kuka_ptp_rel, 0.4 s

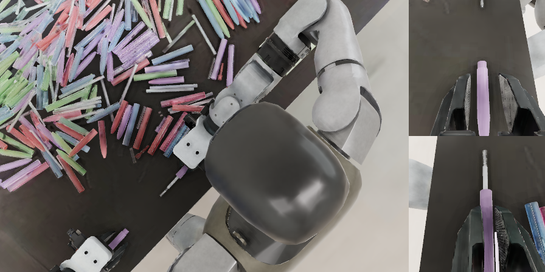R joints -61 -47 90 -27 50 25 1, 142 40 12, -3 71 -70, 100 5 0, 10. L joints 9 72 -15 19 -30 -38 -74, 132 218 22, 2 -77 -64, -100 -4 1, 25. Camera 38 99 1057, 12 -11 -99, -70 -71 0

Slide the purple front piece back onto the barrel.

R: GRIP(3.3)
L: PTP_REL {A1 -0.69, A2 -0.42, A3 0.18, A4 2.84, A5 -0.80, A6 -1.62, A7 -2.25}
L: GRIP(25.9)
